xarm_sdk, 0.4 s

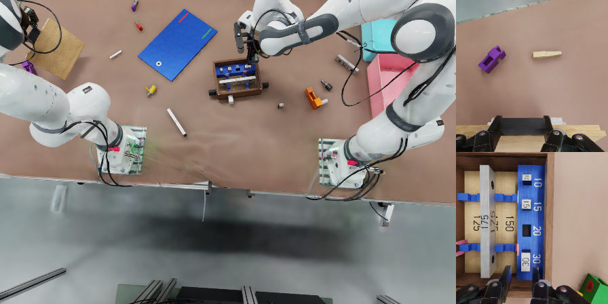R 403 -59 106, -2 9 -100, 98 21 0, 26. L 387 856 214, 13 29 -95, 95 -31 4, 51. Camera -246 9 1035, 22 1 -98, 6 -100 0
right.set_servo_cartesian([402.9, -59.4, 105.6, -179.8, -5.6, 101.9])
right.set_gripper_position(258)
left.set_servo_cartesian([386.9, 855.6, 214.2, 177.9, -18.7, 72.5])
left.set_gripper_position(505)

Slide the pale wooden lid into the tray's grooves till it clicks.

right.set_servo_cartesian([402.9, -59.4, 105.9, -179.8, -5.5, 101.8])
right.set_gripper_position(250)
left.set_servo_cartesian([448.1, 824.1, 232.8, 179.9, -20.3, 58.7])
left.set_gripper_position(109)
